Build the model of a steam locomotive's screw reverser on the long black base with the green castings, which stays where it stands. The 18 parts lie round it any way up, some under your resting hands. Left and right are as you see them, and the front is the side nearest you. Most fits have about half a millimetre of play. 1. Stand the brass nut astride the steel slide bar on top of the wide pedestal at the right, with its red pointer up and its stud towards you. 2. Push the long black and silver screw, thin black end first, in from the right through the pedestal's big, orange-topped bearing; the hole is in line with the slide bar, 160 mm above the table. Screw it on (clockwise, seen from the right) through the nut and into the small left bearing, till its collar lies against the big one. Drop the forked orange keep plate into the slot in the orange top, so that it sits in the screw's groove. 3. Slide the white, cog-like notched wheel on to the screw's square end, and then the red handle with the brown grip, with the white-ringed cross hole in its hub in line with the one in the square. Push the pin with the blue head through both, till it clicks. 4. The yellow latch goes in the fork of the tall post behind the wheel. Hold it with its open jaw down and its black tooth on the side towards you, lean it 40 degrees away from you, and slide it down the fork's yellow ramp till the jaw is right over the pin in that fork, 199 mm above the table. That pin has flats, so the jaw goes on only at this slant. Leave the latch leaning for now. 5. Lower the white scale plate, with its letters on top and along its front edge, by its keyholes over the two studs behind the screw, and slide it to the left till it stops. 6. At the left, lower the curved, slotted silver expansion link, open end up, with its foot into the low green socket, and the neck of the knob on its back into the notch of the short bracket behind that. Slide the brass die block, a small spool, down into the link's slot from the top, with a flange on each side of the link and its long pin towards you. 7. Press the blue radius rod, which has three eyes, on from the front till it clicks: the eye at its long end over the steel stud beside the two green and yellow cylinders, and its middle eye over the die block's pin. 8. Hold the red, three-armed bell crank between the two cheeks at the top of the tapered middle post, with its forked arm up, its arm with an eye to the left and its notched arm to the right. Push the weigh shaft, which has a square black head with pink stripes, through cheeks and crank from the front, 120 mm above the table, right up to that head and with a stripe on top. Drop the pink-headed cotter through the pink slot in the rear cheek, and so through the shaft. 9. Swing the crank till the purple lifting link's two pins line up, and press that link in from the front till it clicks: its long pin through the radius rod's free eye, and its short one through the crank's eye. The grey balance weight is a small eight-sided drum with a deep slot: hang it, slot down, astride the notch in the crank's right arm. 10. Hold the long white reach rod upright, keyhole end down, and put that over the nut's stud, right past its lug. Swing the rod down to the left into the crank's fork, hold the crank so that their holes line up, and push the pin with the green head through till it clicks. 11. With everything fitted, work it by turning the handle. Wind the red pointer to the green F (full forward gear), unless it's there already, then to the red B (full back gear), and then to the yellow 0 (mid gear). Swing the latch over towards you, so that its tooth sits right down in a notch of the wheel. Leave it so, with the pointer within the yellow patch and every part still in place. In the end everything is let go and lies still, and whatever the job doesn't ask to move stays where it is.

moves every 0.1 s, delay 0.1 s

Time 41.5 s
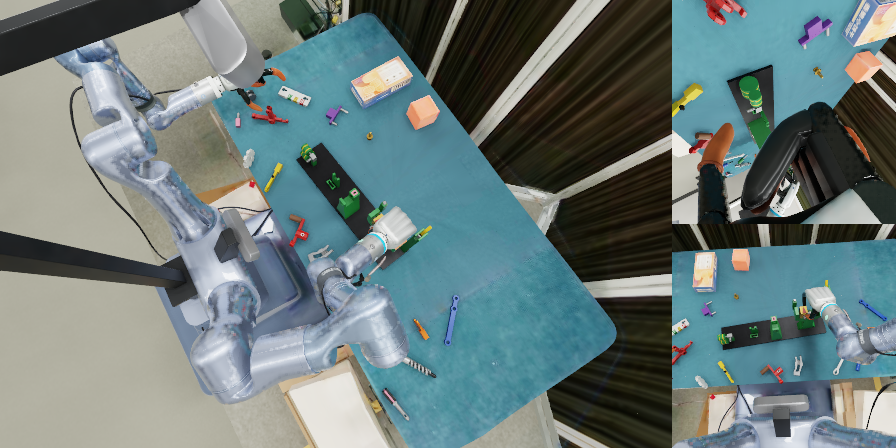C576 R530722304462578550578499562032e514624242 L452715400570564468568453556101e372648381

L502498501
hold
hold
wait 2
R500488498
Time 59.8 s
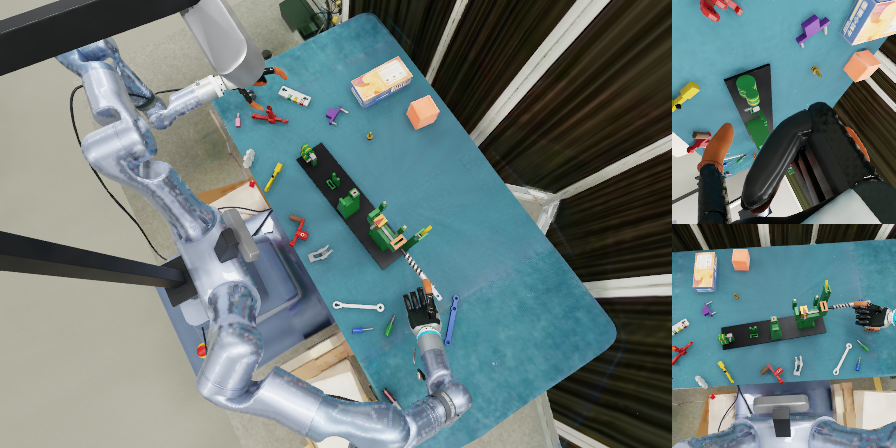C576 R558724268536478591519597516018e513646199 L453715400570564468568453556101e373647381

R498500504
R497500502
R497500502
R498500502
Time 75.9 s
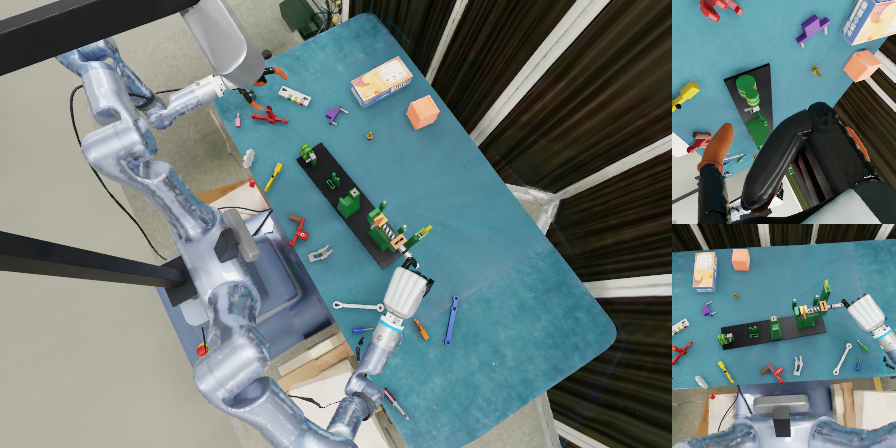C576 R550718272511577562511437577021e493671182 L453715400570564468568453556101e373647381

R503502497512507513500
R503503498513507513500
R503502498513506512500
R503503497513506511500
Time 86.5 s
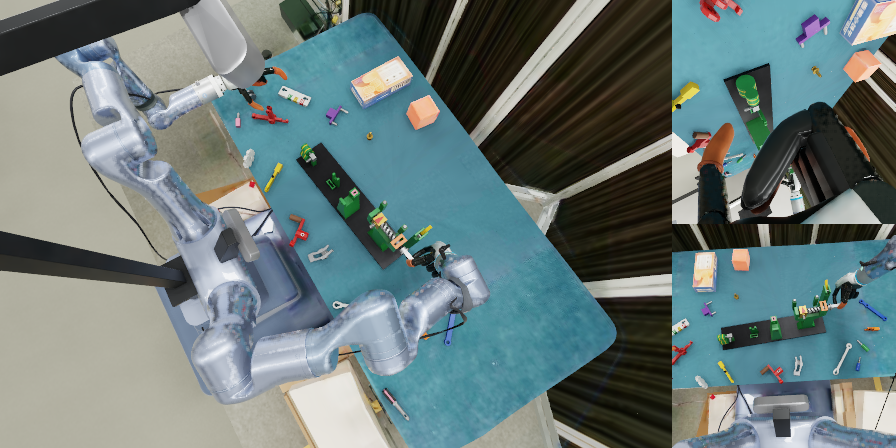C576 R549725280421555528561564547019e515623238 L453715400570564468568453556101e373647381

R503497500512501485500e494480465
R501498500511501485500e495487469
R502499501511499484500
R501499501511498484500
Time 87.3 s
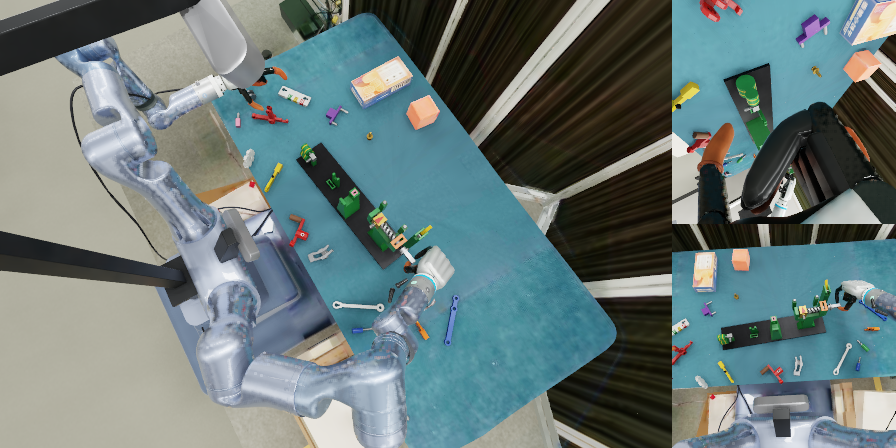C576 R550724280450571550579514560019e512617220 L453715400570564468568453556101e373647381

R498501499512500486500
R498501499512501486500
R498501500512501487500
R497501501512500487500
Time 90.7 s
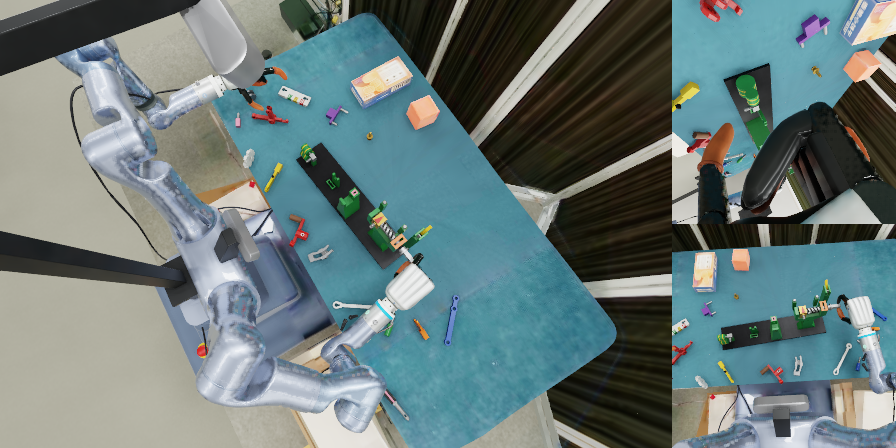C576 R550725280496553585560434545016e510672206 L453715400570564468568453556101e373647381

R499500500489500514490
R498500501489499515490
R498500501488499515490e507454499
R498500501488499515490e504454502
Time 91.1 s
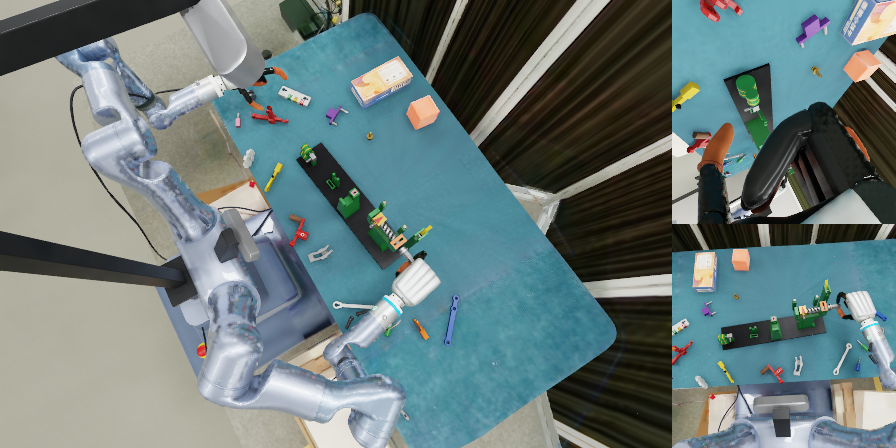C576 R549725280483564575572456554016e515654206 L453715400570564468568453556101e373647381

R498501501489500515490
R498501501489500515490
R498500500488499515490
R497500500488499515490
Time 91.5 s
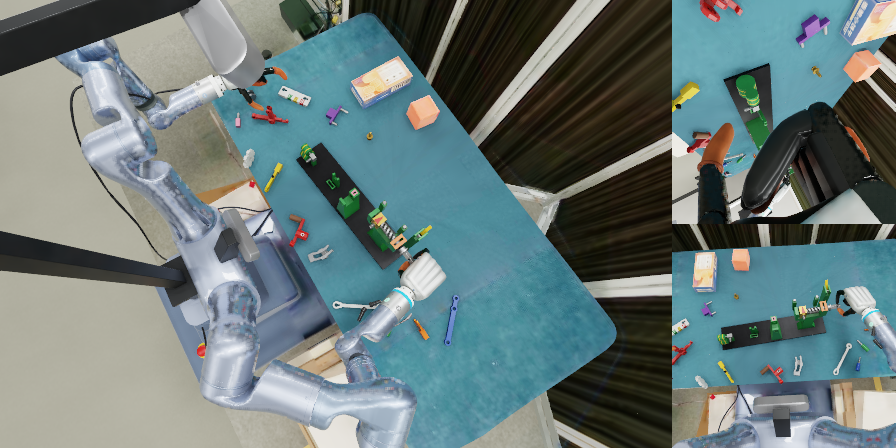C576 R549725280469570564579481559016e516635209 L453715400570564468568453556101e373647381

R497500500488500515490
R497501501488499515490
R497501501489499515490
R498500499489500515490
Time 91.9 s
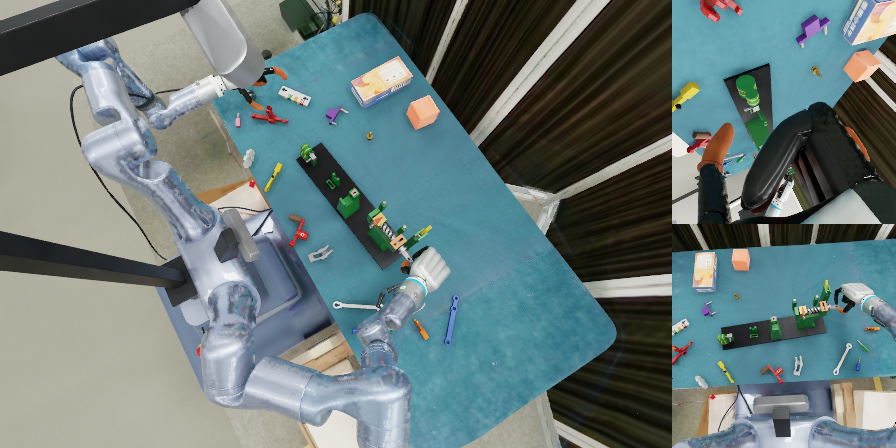C576 R549725280453571553579508560016e513620216 L453715400570564468568453556101e373647381

R498500499488500516490
R497501499488500516490
R497501500488500515490
R497501500488500515490
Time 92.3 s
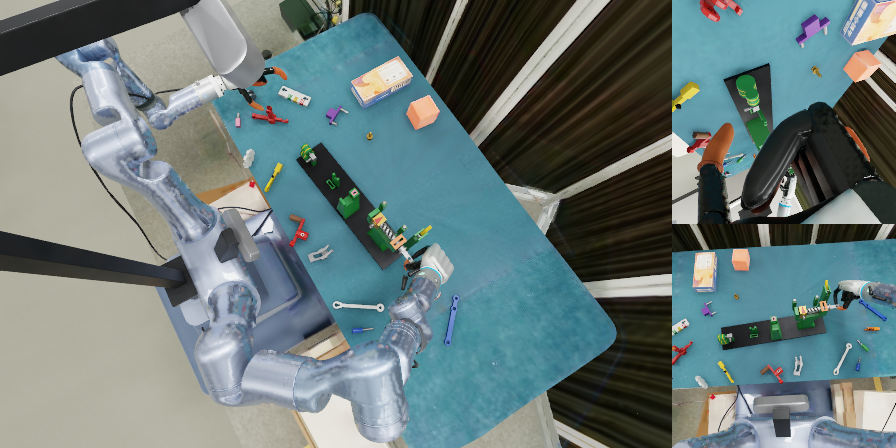C576 R549725280438567541575535556016e512615224 L453715400570564468568453556101e373647381

R497501500488500515490
R497501500489499515490e510522515
R497501500489499516490e512531515
R497501498488499515490
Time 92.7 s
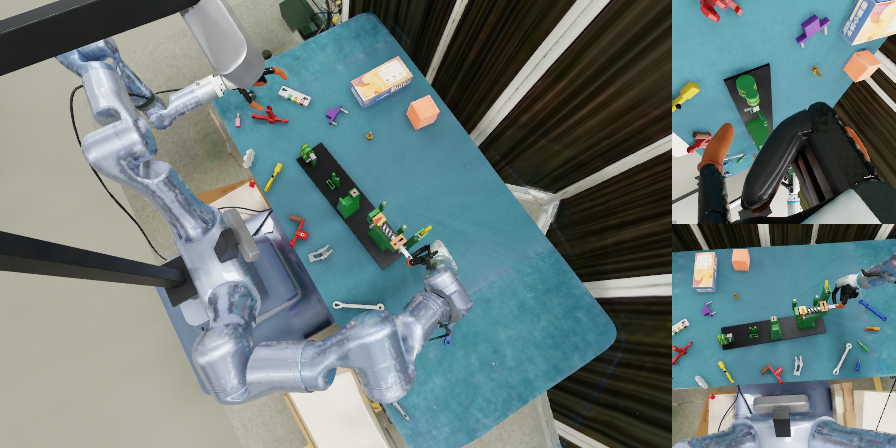C576 R548725281424558531565558549016e514619233 L453715400570564468568453556101e373647381

R496501499493500509490
R496501500498500503490
R497501500
R497501500
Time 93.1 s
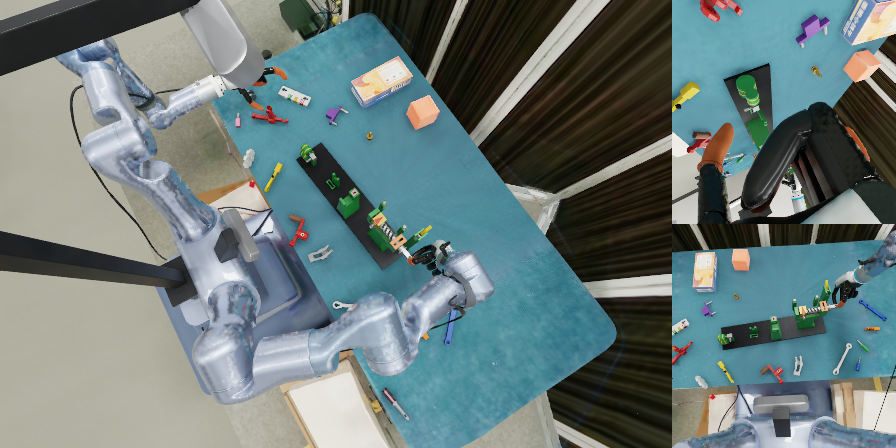C576 R548725281419552527559568544016e516627239 L453715400570564468568453556101e373647381

R497501500
R497501500
R497501500
R498501499
R498501499
R498501499
R498501499500500501514
R498501499500500501514
R498501499499500501510
hold
R504498501
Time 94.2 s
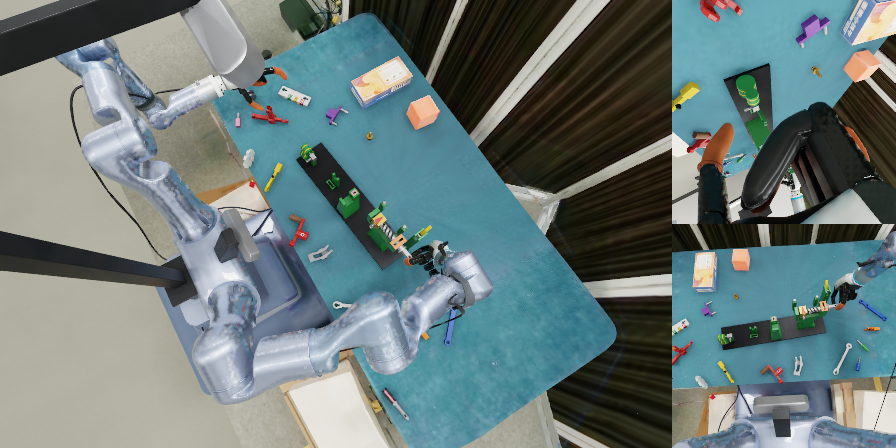C576 R547725280418551526557570544019e516628239 L453715400570564468568453556101e373647381

R505498501
R504498500
R503498500
R503498500
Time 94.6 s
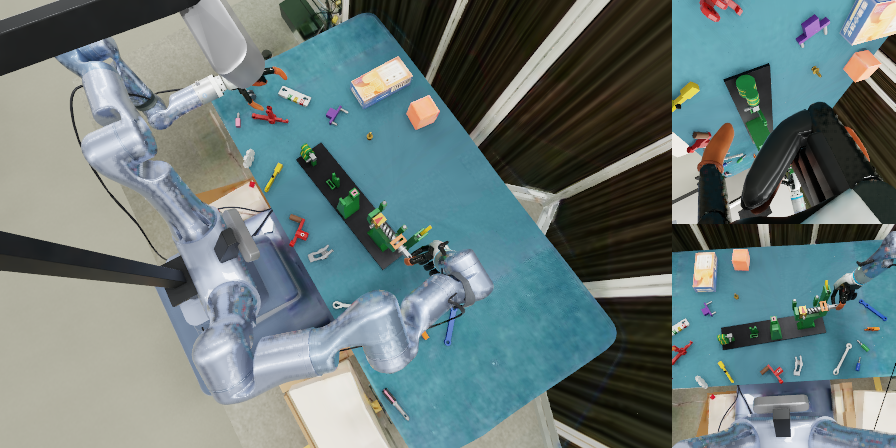C576 R547725280418551526557570543019e516628240 L453715400570564468568453556101e373647381

R504498500
R505498501
R505498501
R504498500
R504498500
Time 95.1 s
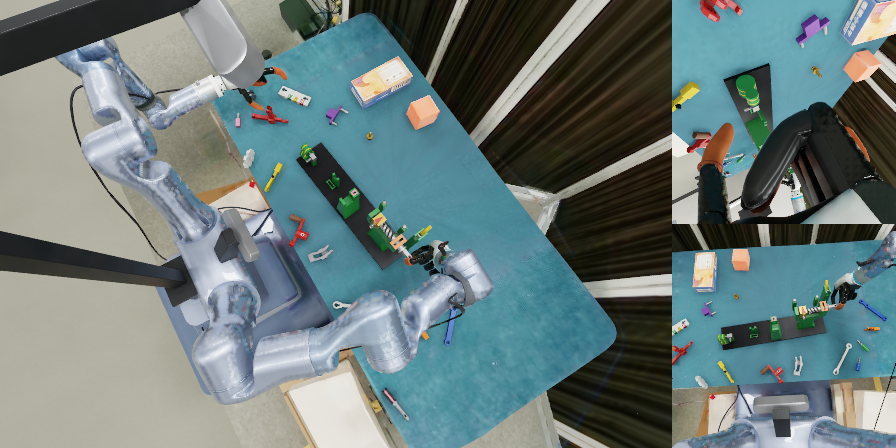C576 R547725280418551526557570543019e516628240 L453715400570564468568453556101e373647381

R504498500
R504498500
R504498500
R504498501
R504498501
R504498500
R504498500
R504498500
R504498500
R504498500
R504498500
R503499500
R502499500
hold
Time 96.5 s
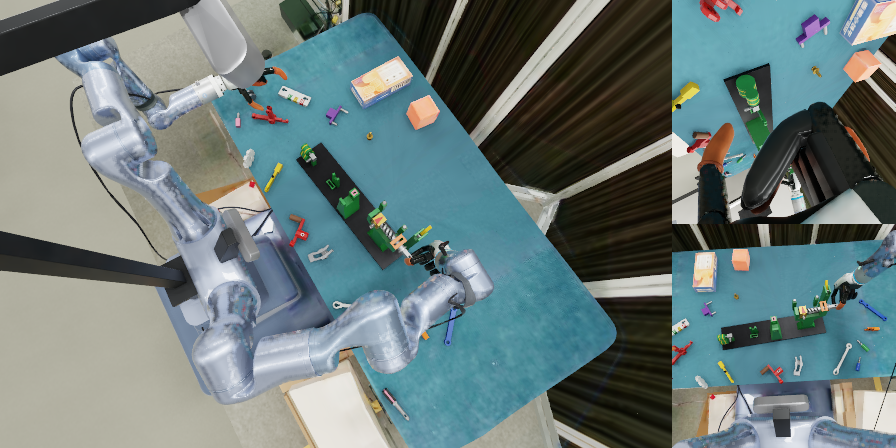C576 R547725280418551526557569543019e516628239 L453715400570564468568453556101e373647381

hold
hold
hold
hold
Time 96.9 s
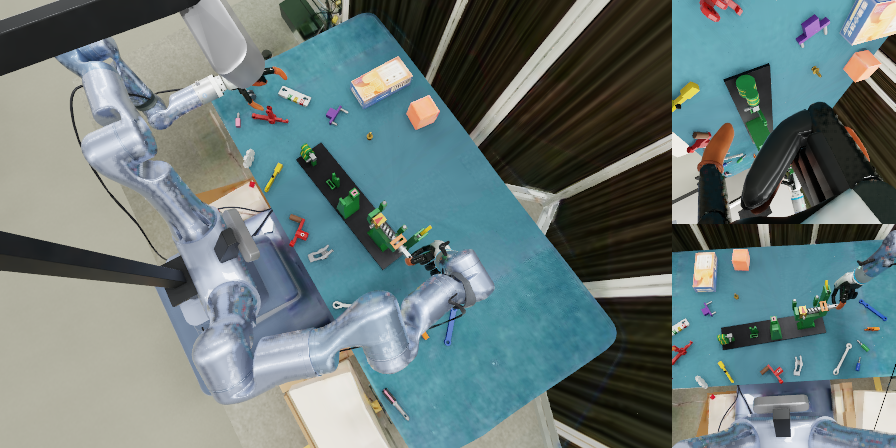C576 R547725281418551526558569543019e516628239 L453715400570564468568453556101e373647381

hold
hold
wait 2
R501499501505500493500
R502498502510500487500
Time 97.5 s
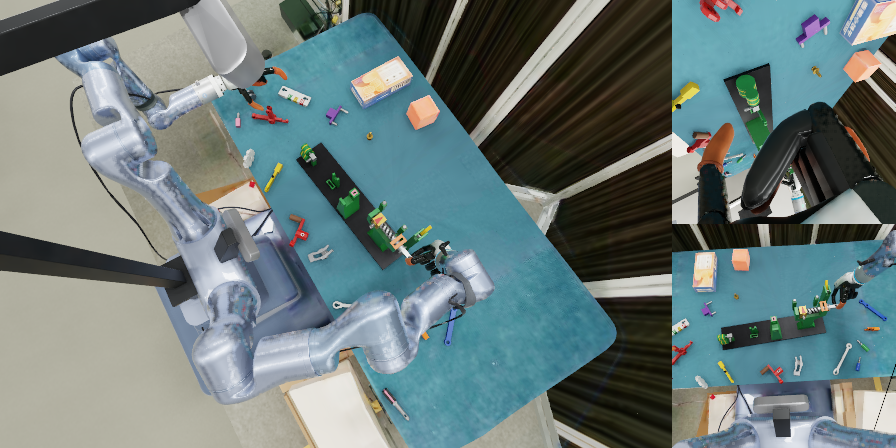C576 R547725281419552527559568544019e516626238 L453715400570564468568453556101e373647381

R505497500512500485500
R505498499512500484500
R503499499511501484500
R502498500511501485500
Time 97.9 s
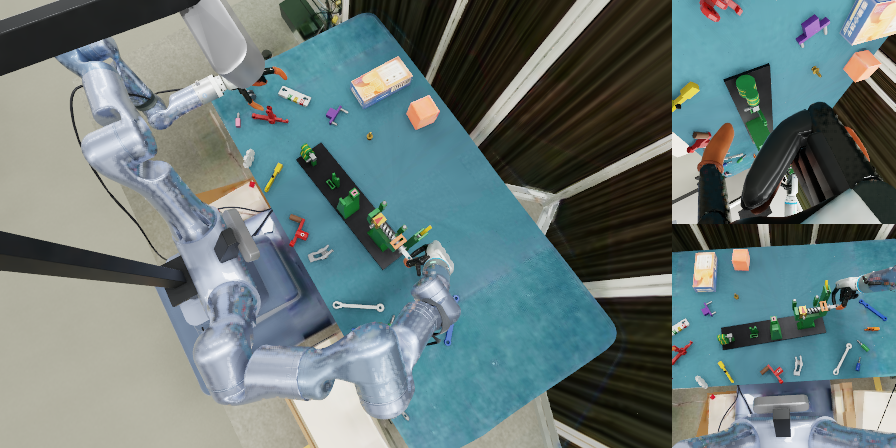C576 R548725281431563536571546554019e513616228 L453715400570564468568453556101e373647381

R502498500512500485500
R502499499512500484500
R502500498511501484500e503505502
R501500500511501485500e507513503
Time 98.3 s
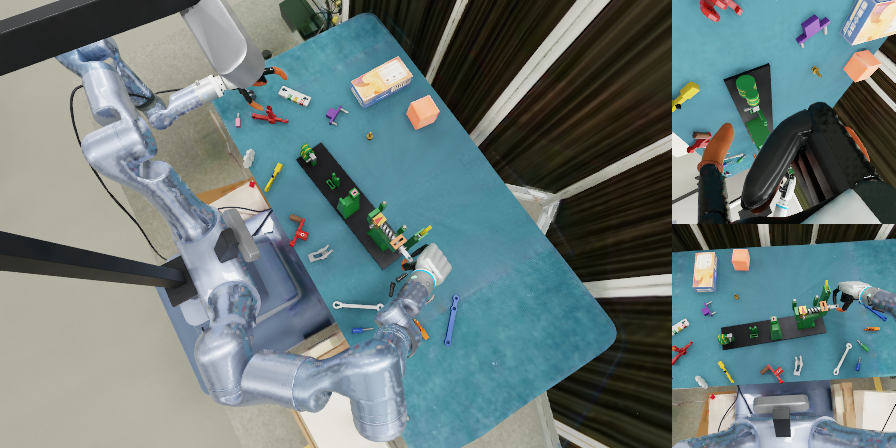C576 R548725281447570548578519559019e512615223 L453715400570564468568453556101e373647381

R499500501511499485500
R500500500512500486500
R500501499512501486500
R498502500512500486500
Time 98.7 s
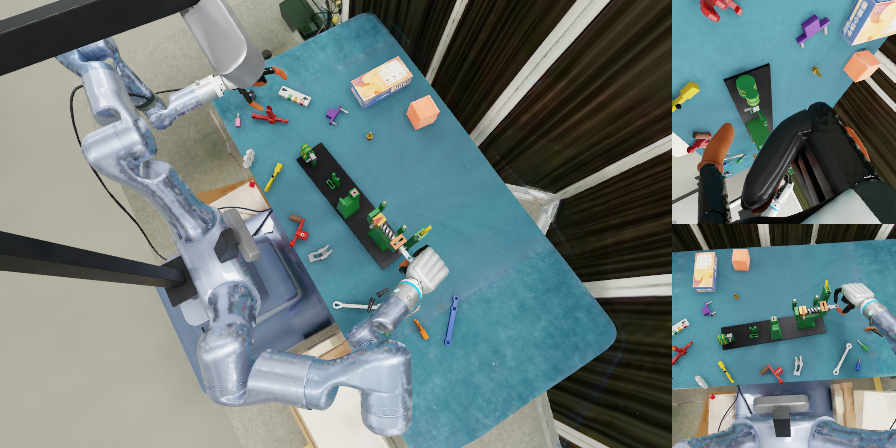C576 R549724281463572559579491560019e516624222 L453715400570564468568453556101e373647381

R497502500512500486500
R499501500512500486500
R499500501512500486500
R499500501512500485500
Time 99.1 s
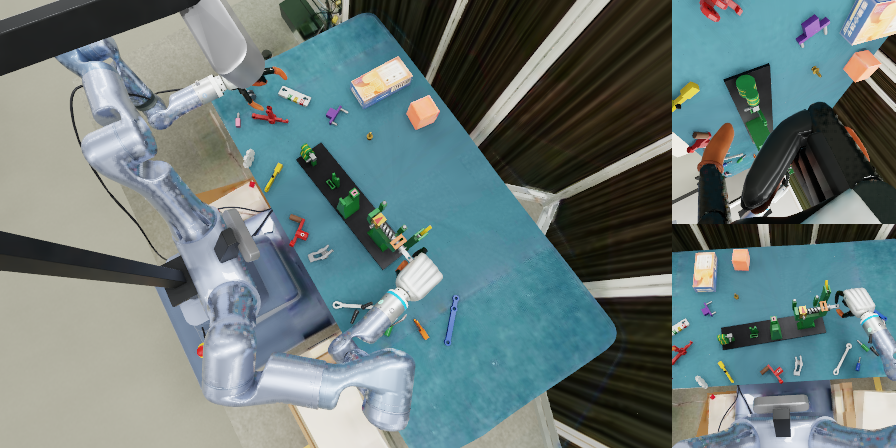C576 R548724281478567570574465557019e519644217 L453715400570564468568453556101e373647381

R498501501512501486500
R498501500512501486500
R498501500512500486500
R498501500512500485500
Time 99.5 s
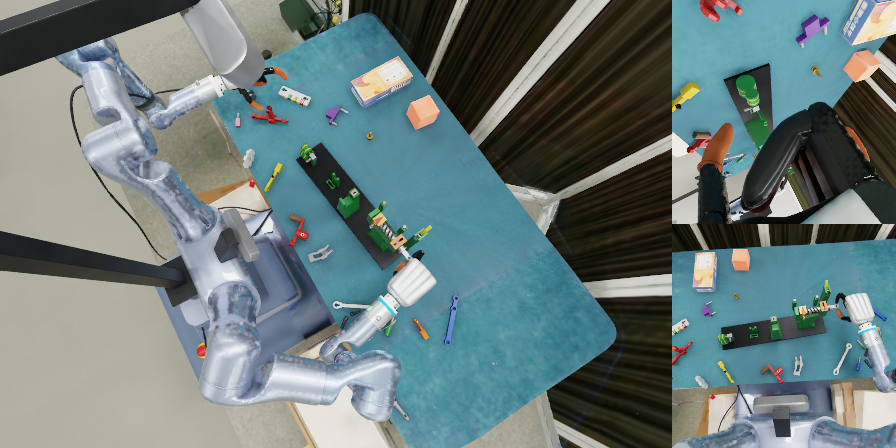C576 R548724281492558581564441549019e515664214 L453715400570564468568453556101e373647381

R498501501512500485500
R498501501512500486500
R498502501512500486500
R498502500511500485500e460547505
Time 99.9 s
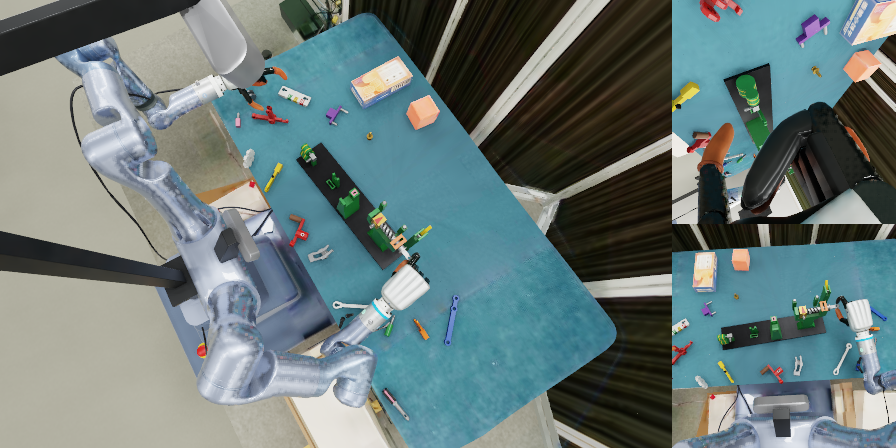C576 R548724281503543590549421537019e506682214 L453715400570564468568453556101e373647381

R498502500506501491500e473528502
R499503499
hold
hold
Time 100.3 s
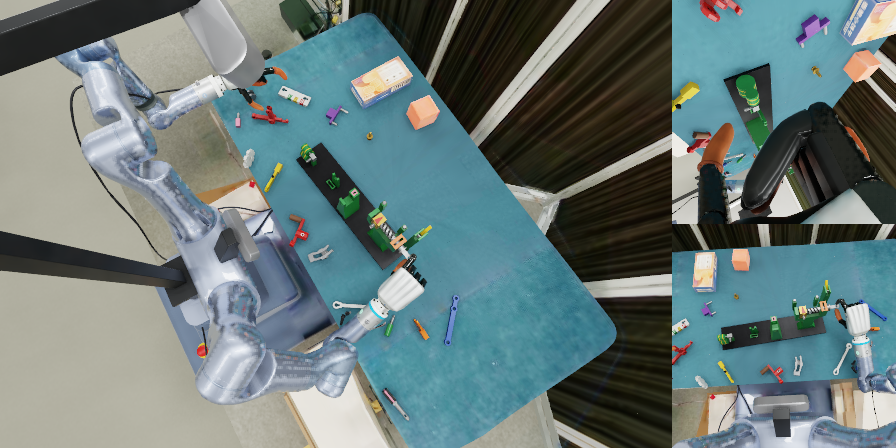C576 R548725281507536593540414530019e498693216 L453715400570564468568453556101e373647381

hold
R502501501500500500494
R502502502500500500494
R501502502500500500482
R500500501500500500484
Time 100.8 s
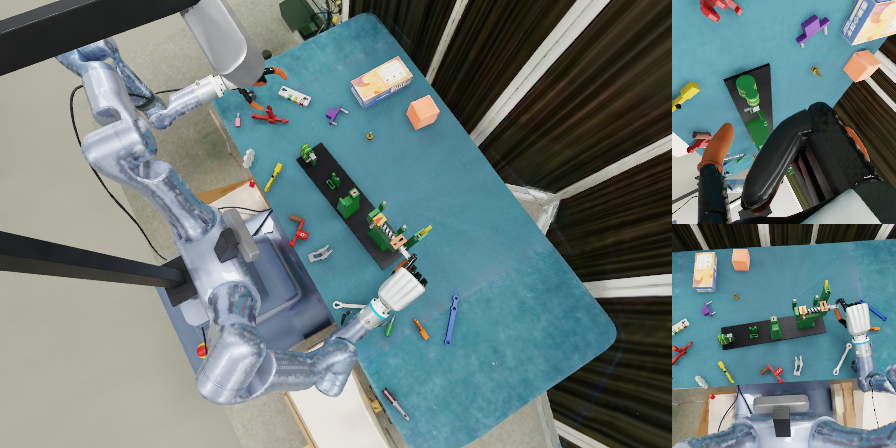C576 R548725281507536593540413530018e497693216 L453715400570564468568453556101e373647381

R500501500500500501488
R500501500500500501488
R500500501500500500488
R500500501
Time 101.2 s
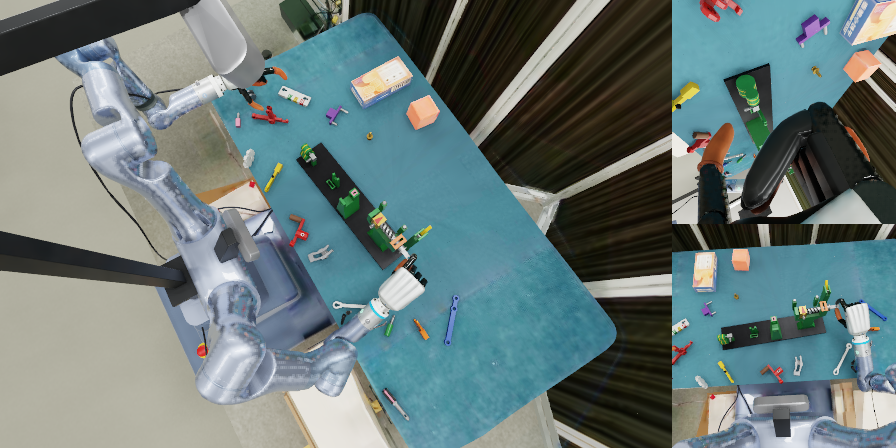C576 R548725281507536593540413530016e498692215 L453715400570564468568453556101e373647381

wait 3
R500501500495500506490
R500501500491500512490
R499500500489499515490
R499500500489499516490
R499501500489499515490
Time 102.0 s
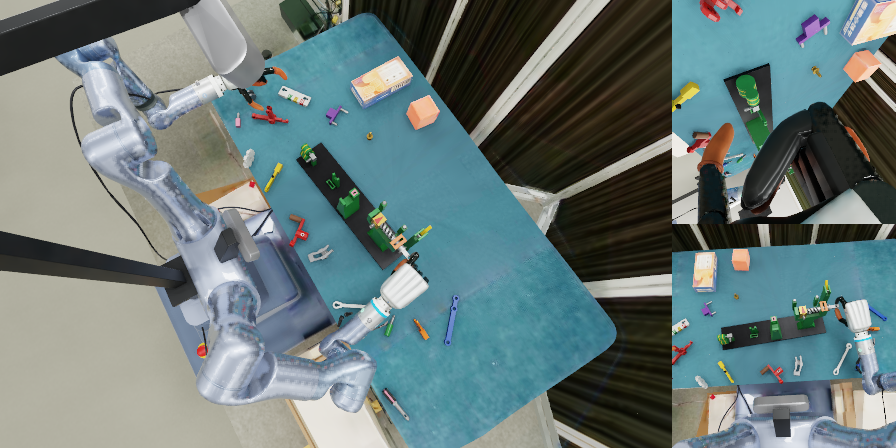C576 R548725281501548588553425540016e507680211 L453715400570564468568453556101e373647381

R499501500489500515490e516459489
R499501500489500515490e513458490
R499501500489499515490
R498501499489499515490
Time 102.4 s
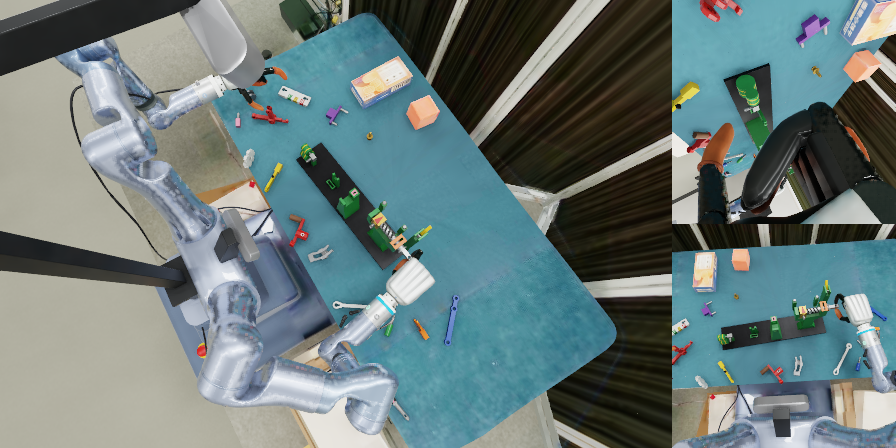C576 R548725282489560580567445550016e514662208 L453715400570564468568453556101e373647381

R498501499488500515490
R498501500488500515490
R498501500489500515490
R498501499489500515490
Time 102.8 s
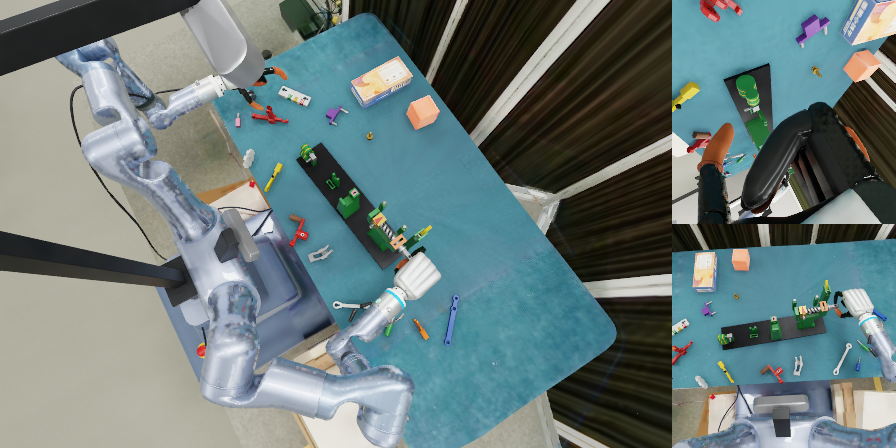C576 R548725282475568569576469557016e517643211 L453715400570564468568453556101e373647381

R498501499488500515490
R497501499488500515490
R497501499489500515490
R497502500489499515490
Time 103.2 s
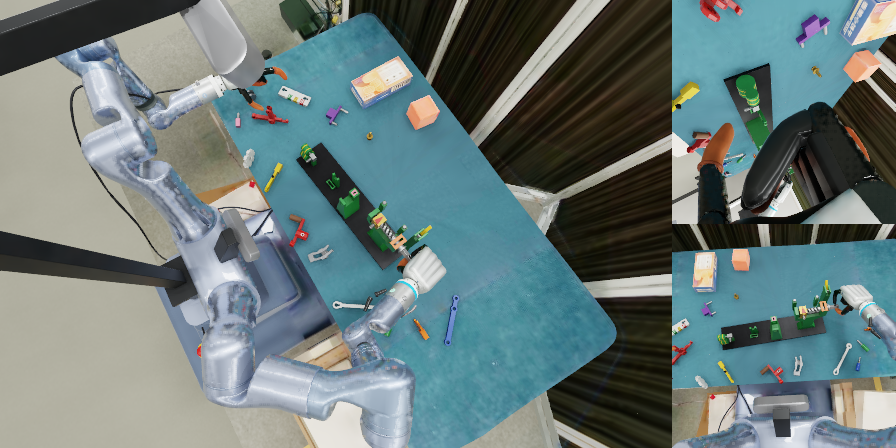C576 R548725282461571558580495560016e515625217 L453715400570564468568453556101e373647381

R497502500488499515490
R496502499488500516490
R495502499488500516490
R495502499488500516490
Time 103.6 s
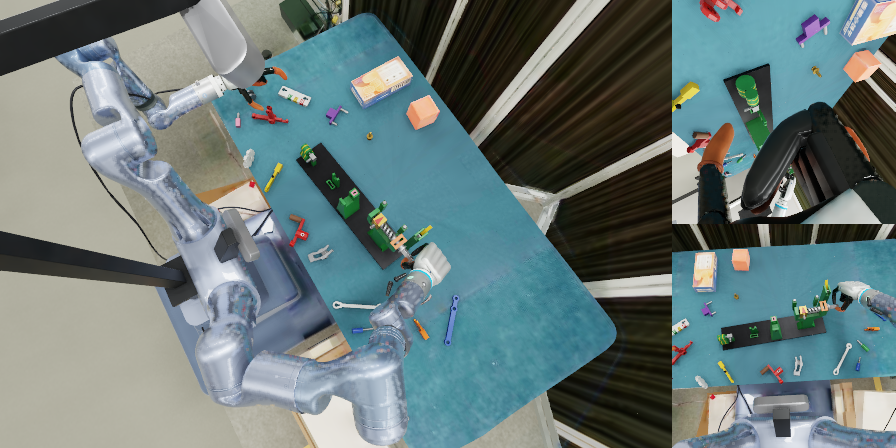C576 R548725282446570547578522558016e512615223 L453715400570564468568453556101e373647381

R495502499489500516490
R494502499489499515490
R494502499489499515490
R494502499493500510490
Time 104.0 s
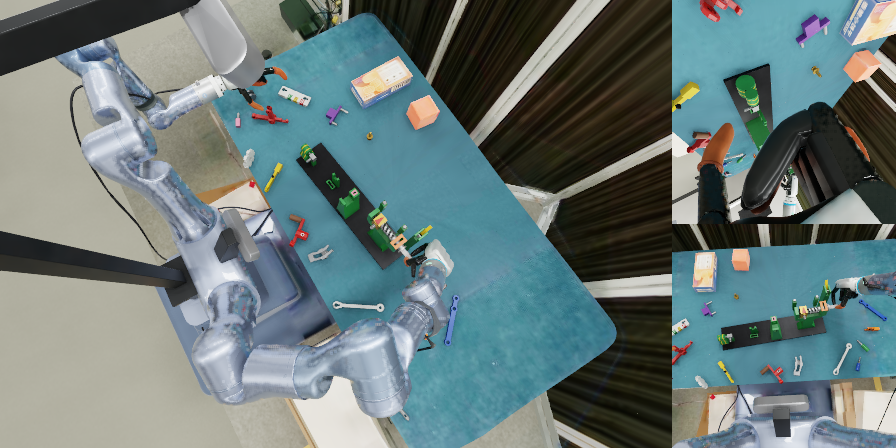C576 R548724282432563536571546553016e511614230 L453715400570564468568453556101e373647381

R494502499497500504490e503506499
R495502499e502504495
R496502498
R496502498
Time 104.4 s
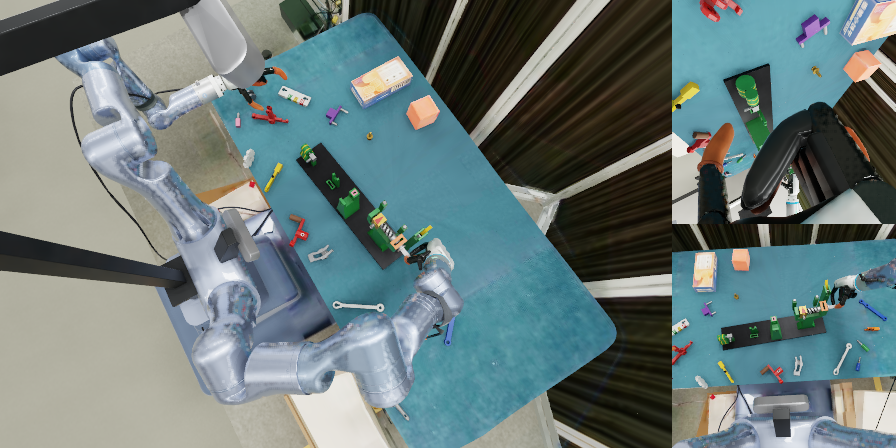C576 R547724282429561534569551551016e513616232 L453715400570564468568453556101e373647381

R496502498
R496502498
R496502498
R496502497
R497502498
R497502498
R497502498500500501514
R497502498500500501514
R497502498499500501510
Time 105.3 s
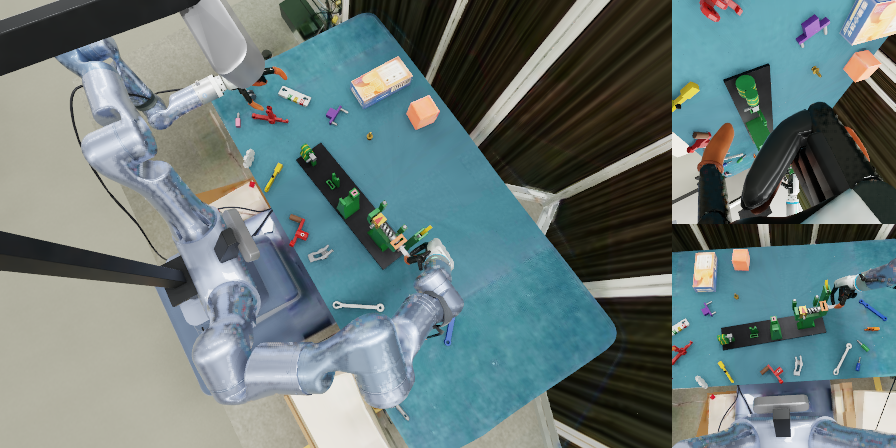C576 R547725282429561534569552551017e513616232 L453715400570564468568453556101e373647381

R498501499
hold
R502499500
R502499500
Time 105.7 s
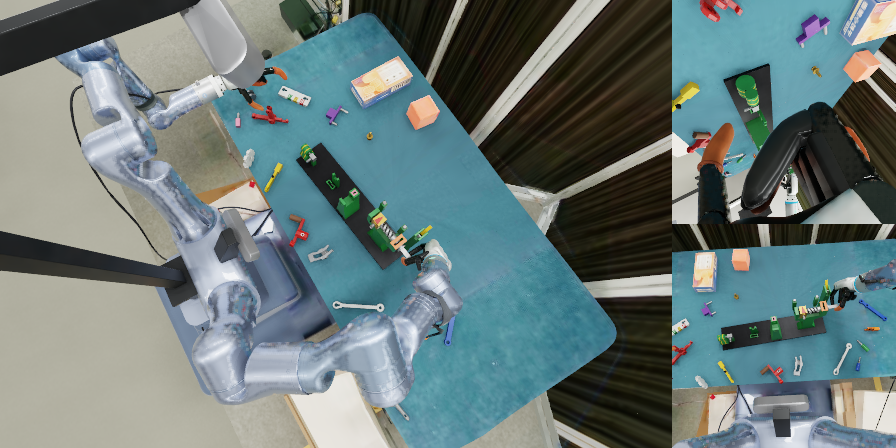C576 R546725282428560533568553551019e513616231 L453715400570564468568453556101e373647381

R502499500
R502499500
R503499501
R503499501
R503499500
R503499500
R503499501
R503499501
R503499500
R502499500
R502499501
R502499501
R502499500
R503499500
R503499500
R503499501
R502499501
R502499500
R502499500
R502499501
R502499501
R502499501
R502499501
R502499501
R502499500
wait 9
R502499500505499494500
R505498501510499488500
R504498500511500486500
R502499499511501485500
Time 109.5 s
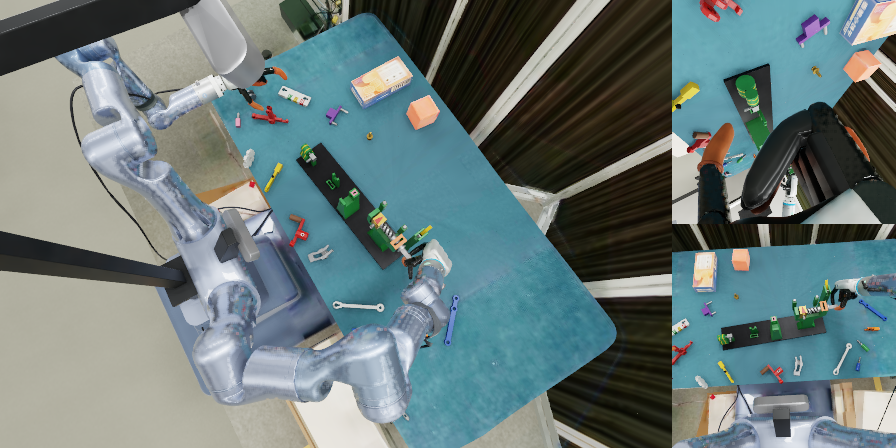C576 R547725282434565539573540556019e512614228 L453715400570564468568453556101e373647381

R500499499511501485500
R501499499511500485500
R501500500511500486500
R499501499511501486500e510521498
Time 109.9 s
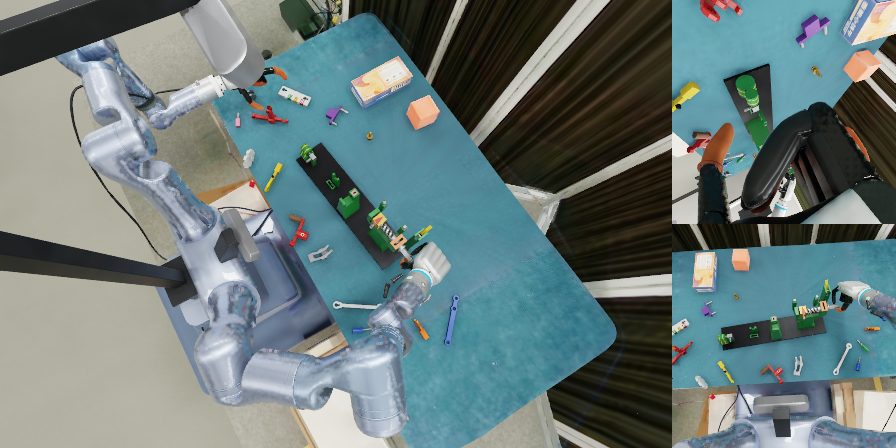C576 R548724282450571549579514560019e512615224 L453715400570564468568453556101e373647381

R498501499512501486500e512528499
R498502500511500486500
R498502499511500487500
R498502500512500487500
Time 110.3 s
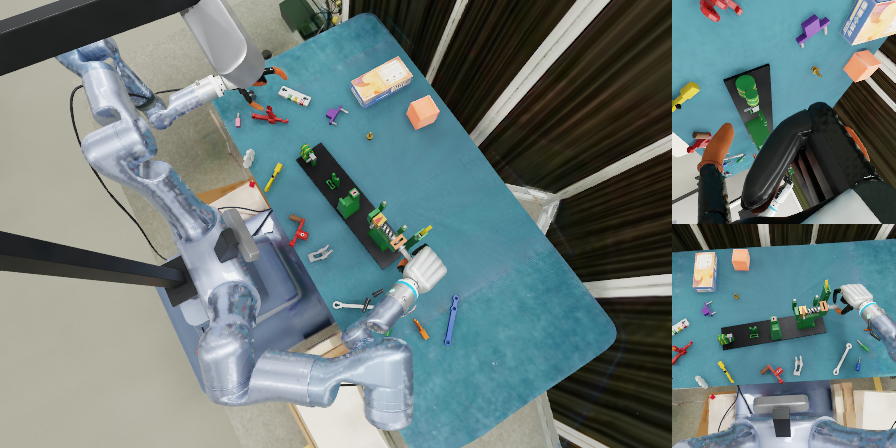C576 R548724282466571561579487560019e517628222 L453715400570564468568453556101e373647381

R498502500512500486500
R498501500512500486500
R498501500507500493500
R498501500
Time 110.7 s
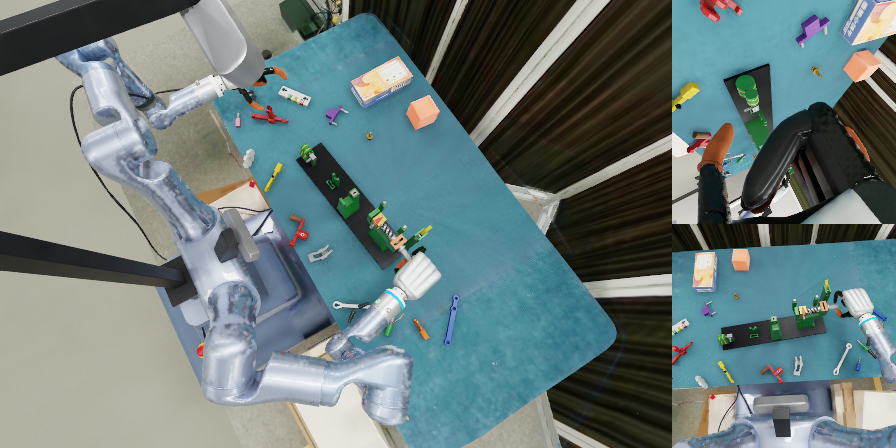C576 R548725282479566572574463556019e519645218 L453715400570564468568453556101e373647381

hold
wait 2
R500501502500500500494
R500502502500500500494
R500502502500500500482
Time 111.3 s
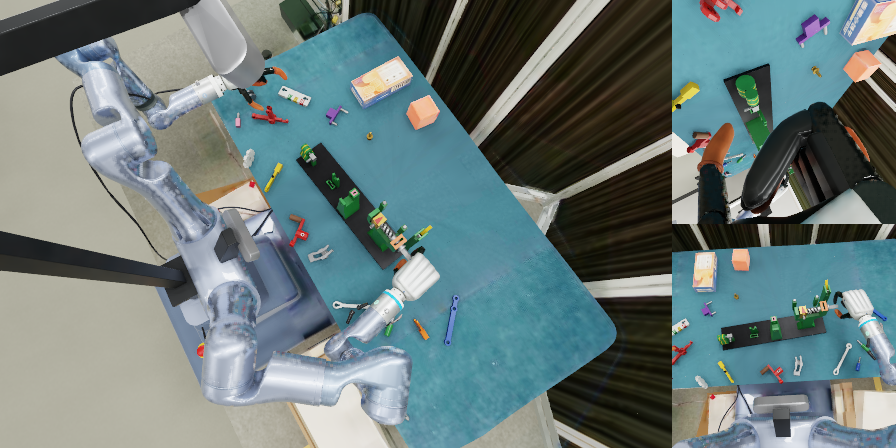C576 R547725282479566572574462556019e519647217 L453715400570564468568453556101e373647381

R500501501500500500484
R500501500500500500493
R500501500500500500493
R500501500500500500493
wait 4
R499501500495500507493
R498501500490500513493
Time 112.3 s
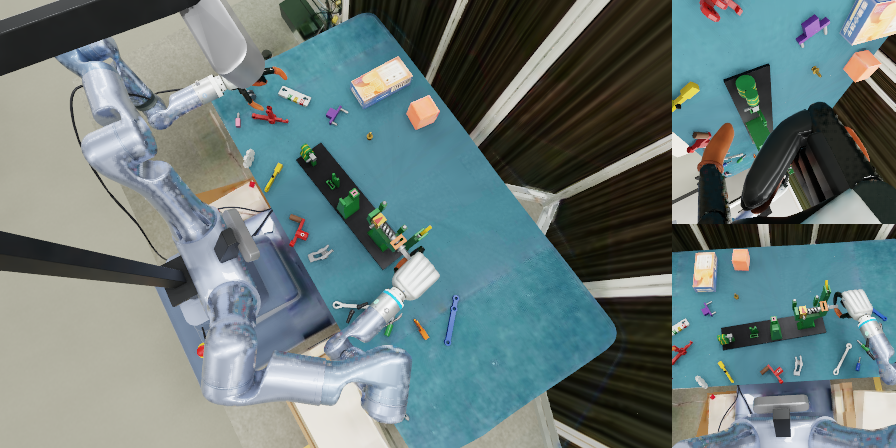C576 R547725282478566572574464556012e519645218 L453715400570564468568453556101e373647381

R498501500487500515493
R498501499487500515493
R498501499488500515493
R497501499488500515493
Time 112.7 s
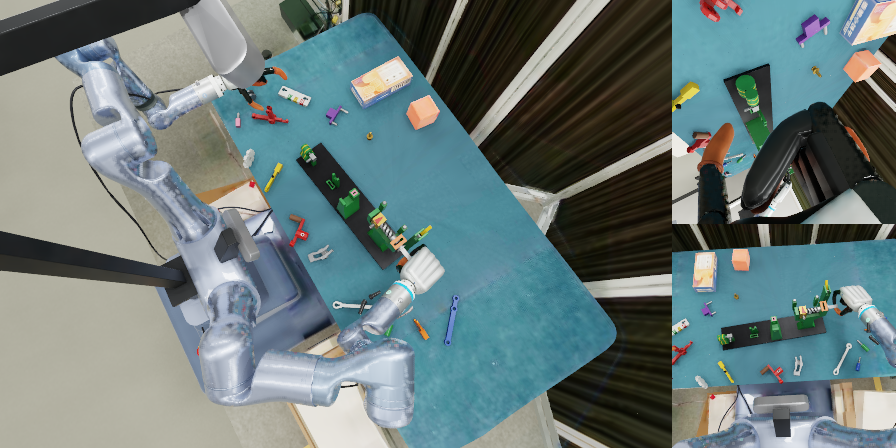C576 R547725282464571561579489560012e517627223 L453715400570564468568453556101e373647381

R497501499488500516493
R497501499487499516493
R497501499487499516493
R496501499488499515493
